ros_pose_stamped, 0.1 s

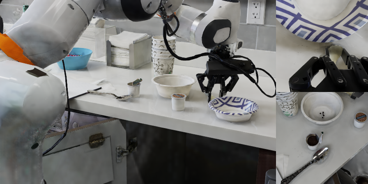R 789 -113 19, 20 13 -97, -55 84 0, 35. Camera -520 -567 491, 82 47 -31, 50 -87 0
pose: {position: {x: 0.7886, y: -0.1131, z: 0.0186}, orientation: {x: -0.284, y: 0.951, z: 0.034, w: 0.114}}
gripper: {position: 0.0352}

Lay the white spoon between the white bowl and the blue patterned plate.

pose: {position: {x: 0.7928, y: -0.1145, z: 0.0144}, orientation: {x: -0.284, y: 0.950, z: 0.038, w: 0.123}}
gripper: {position: 0.0540}
